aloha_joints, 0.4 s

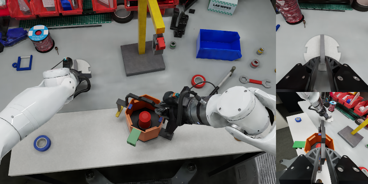R joints -105 36 124 -129 115 37 10, 375 -35 200, 38 54 -75, 85 -52 5, 9. L joints -25 -42 42 -89 -140 22 36, 619 268 18, 59 5 -81, 9 -100 0, 12. Camera 94 51 899, 44 -4 -90, -8 -100 0
[-0.439, -0.742, 0.733, -1.556, -2.443, 0.388, 0.625, 0.16, -1.835, 0.627, 2.168, -2.258, 2.002, 0.638, 0.171, 0.12]

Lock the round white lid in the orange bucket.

[-0.564, -0.654, 0.725, -1.639, -2.397, 0.534, 0.582, 0.00, -1.835, 0.627, 2.168, -2.258, 2.002, 0.638, 0.171, 0.00]
